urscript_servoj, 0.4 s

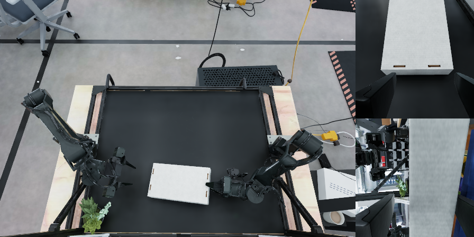R joints 48 108 28 62 54 104, -175 -109 96, 14 97 -18, -1 -18 -98, 57. L joints -49 56 29 -18 -34 -26, -142 211 144, -10 -81 -58, -99 13 -2, 60. Camera -294 19 1025, 42 0 -91, 1 -100 0
servoj([0.8388, 1.8848, 0.4882, 1.0747, 0.9505, 1.8232]) # right
rq_move(71) # right
servoj([-0.8572, 0.9745, 0.5129, -0.3058, -0.5902, -0.4606]) # left
rq_move(64) # left

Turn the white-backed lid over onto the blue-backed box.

servoj([0.9266, 1.7935, 0.4409, 0.9855, 1.0312, 1.8756]) # right
rq_move(82) # right
rq_move(63) # left
